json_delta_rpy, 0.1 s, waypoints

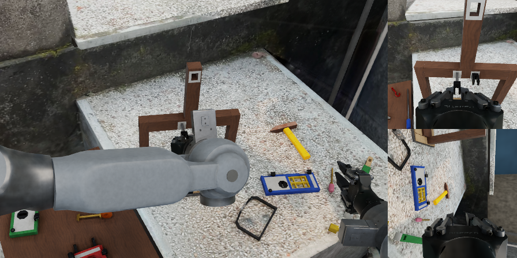R 578 -410 185, 94 0 -35, 35 0 94, 25. L 662 -67 202, 81 9 -58, 12 -99 1, 15. Camera 2 3 869, 71 -10 -69, -7 -100 7

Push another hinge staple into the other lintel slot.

{"right": {"position": {"x": 0.7, "y": 0.8, "z": 0.4}, "rotation": {"roll": 0.0, "pitch": -0.5, "yaw": 0.8}, "grip": 0.26}, "left": {"position": {"x": 8.1, "y": 1.4, "z": 0.0}, "rotation": {"roll": 0.2, "pitch": 0.0, "yaw": -0.1}, "grip": 0.00}}
